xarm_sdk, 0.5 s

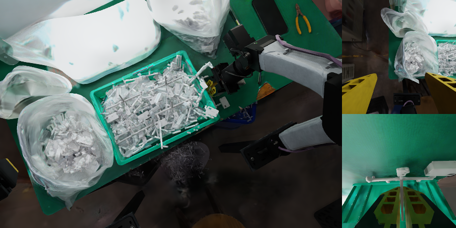R 265 -211 34, 3 58 -82, -100 9 3, 4. L 281 359 299, 46 1 -89, 2 -100 0, 94. Camera 152 0 749, 15 -8 -99, -48 -88 0
right.set_servo_cartesian([264.9, -211.4, 34.0, 178.2, 35.2, -96.0])
right.set_gripper_position(39)
left.set_servo_cartesian([280.7, 359.0, 298.7, -179.8, -27.3, 0.9])
left.set_gripper_position(850)

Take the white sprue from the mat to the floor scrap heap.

right.set_servo_cartesian([257.8, -234.9, 38.3, 178.1, 35.2, -96.0])
right.set_gripper_position(0)
